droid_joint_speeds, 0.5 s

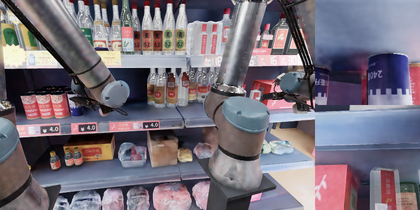R joints -14 -84 141 -140 -26 -97, 280 -726 -207, 89 -17 -42, 19 98 0, 87. L joints 30 -80 139 -125 -21 -114, 498 207 -217, 74 60 -32, -63 78 0, 70. Camera -330 35 30, 91 -24 -33, -25 -97 0

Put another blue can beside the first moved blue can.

[0.00, 0.00, 0.00, 0.00, 0.00, 0.00, 0.00, 0.16, 0.42, -0.10, -1.40, -0.04, 1.17, 0.20]
